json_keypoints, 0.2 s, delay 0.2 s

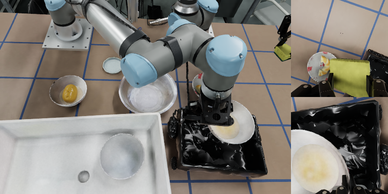R 611 267 225, 1 22 -98, -16 -96 -22, 7. L 435 506 366, 0 0 -100, 94 35 0, 47. Camera 870 18 798, -50 6 -86, 1 100 6
{"right": {"points": [609.8, 240.7, 342.5, 613.3, 279.9, 228.3, 609.0, 253.8, 222.5]}, "left": {"points": [435.6, 506.1, 486.5, 466.7, 517.9, 366.4, 403.7, 494.7, 366.6]}}

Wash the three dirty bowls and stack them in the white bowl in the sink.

{"right": {"points": [606.8, 249.2, 346.0, 619.2, 277.5, 229.6, 617.7, 257.8, 226.3]}, "left": {"points": [435.6, 506.0, 486.5, 448.0, 510.9, 366.5, 422.5, 501.6, 366.6]}}
